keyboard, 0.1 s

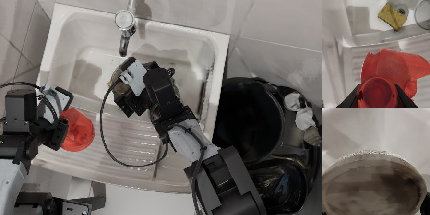R -82 1042 269, -58 61 55, 69 1 72, 92. L -249 1007 162, 18 91 38, 90 1 -43, 32. Camera 1073, 0 98 19, 100 0 0

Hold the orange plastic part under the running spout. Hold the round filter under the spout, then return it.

R> r2 x7 L> r1 w1 x7
